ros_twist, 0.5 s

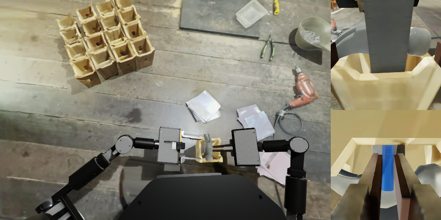R 286 -113 155, 4 84 -55, -100 5 0, 8. L 288 -36 173, -12 -99 -12, -99 12 0, 73. Camera 222 126 945, 29 -4 -96, -4 -100 3

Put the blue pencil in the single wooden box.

right_twist: {linear: {x: -0.001, y: 0.000, z: 0.002}, angular: {x: 0.00, y: 0.00, z: 0.00}}
right_gripper: {position: 0.018}
left_twist: {linear: {x: 0.000, y: 0.000, z: 0.000}, angular: {x: 0.00, y: 0.00, z: 0.00}}
left_gripper: {position: 0.074}
